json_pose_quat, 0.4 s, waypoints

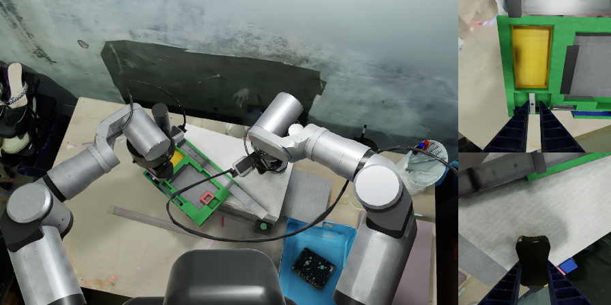R 451 -154 181, 0 0 -100, 85 52 0, 33. L 427 156 156, 0 0 -100, -65 -76 1, 16. Camera 76 -23 1221, 36 -2 -93, -2 -100 2
{"right": {"position": [0.451, -0.154, 0.181], "rotation": [0.003, 0.488, 0.873, 0.000], "gripper": 0.033}, "left": {"position": [0.427, 0.156, 0.156], "rotation": [0.003, 0.937, -0.348, -0.001], "gripper": 0.016}}

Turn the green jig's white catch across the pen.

{"right": {"gripper": 0.000}, "left": {"position": [0.426, 0.158, 0.182], "rotation": [0.001, 0.938, -0.347, -0.002]}}
